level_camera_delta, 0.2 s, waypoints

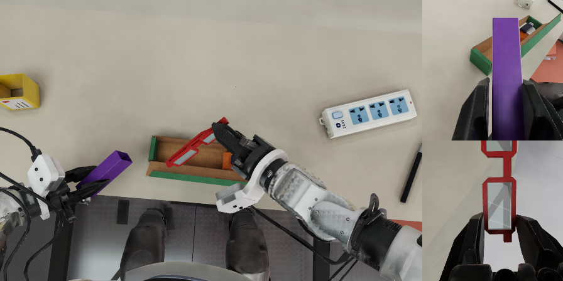R 18 645 144, -64 43 64, -51 -86 7, 27. L -190 735 81, 81 43 40, 54 -25 -81, 22. Camera 852, 0 98 19, 100 0 0

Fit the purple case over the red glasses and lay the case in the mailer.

R501499501501501500488 L523492493500505494489
